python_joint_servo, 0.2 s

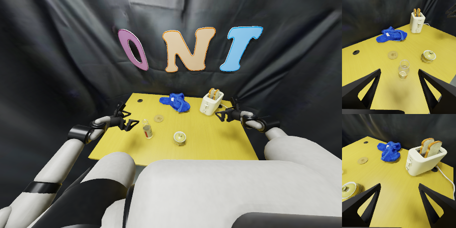R joints 22 54 22 -132 44 37 -18, 526 -280 231, 78 36 -50, 42 -91 0, 89. L joints 42 61 49 -134 46 26 -46, 450 292 247, 64 -59 -49, -68 -73 -2, 89. Torso joints 703. Base. Camera 62 61 681, 70 0 -72, 1 -100 0
right.servo_j([0.376, 0.941, 0.387, -2.305, 0.771, 0.652, -0.309])
right.gripper.move(0.089)
left.servo_j([0.727, 1.058, 0.848, -2.345, 0.801, 0.453, -0.795])
left.gripper.move(0.089)
torso.move(0.703)
base.move(0.000, 0.000, 0.000)

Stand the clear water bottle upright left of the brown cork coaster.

left.servo_j([0.737, 1.079, 0.770, -2.283, 0.754, 0.358, -0.828])
